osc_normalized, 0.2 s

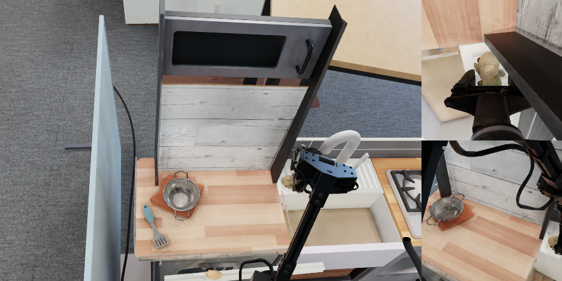R 328 -168 21, 21 -19 -96, 97 -7 23, 56. Camera -196 252 913, 59 -17 -79, -11 -99 13

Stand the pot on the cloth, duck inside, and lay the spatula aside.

[0.005, -0.004, 0.003, 0.000, 0.000, 0.000, 0.45]
